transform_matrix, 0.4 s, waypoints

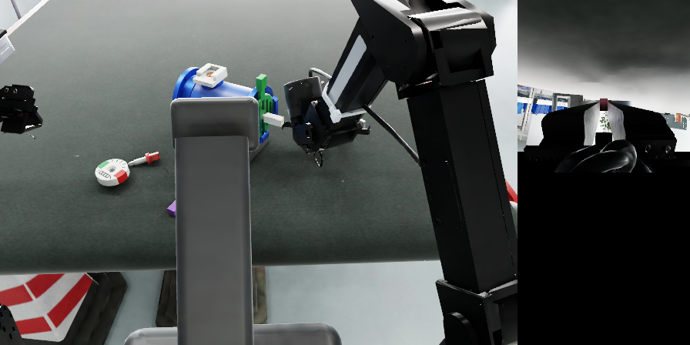R 517 -191 33, 78 -40 -48, 39 91 -12, 9. L 313 310 201, 62 -17 -77, 26 97 -1, 59. Camera -163 -18 507, 75 -2 -66, -3 -100 -1
right matrix: -0.484 0.388 0.785 0.517 0.091 0.914 -0.396 -0.191 -0.871 -0.120 -0.477 0.033; gripper: 0.009
left matrix: -0.742 0.256 0.619 0.313 0.191 0.967 -0.170 0.310 -0.642 -0.008 -0.766 0.201; gripper: 0.059

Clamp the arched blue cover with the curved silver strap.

right matrix: -0.456 0.604 0.653 0.512 0.515 0.778 -0.360 -0.189 -0.726 0.172 -0.666 0.126; gripper: 0.000
left matrix: -0.743 0.255 0.619 0.313 0.190 0.967 -0.170 0.310 -0.642 -0.009 -0.767 0.201; gripper: 0.060
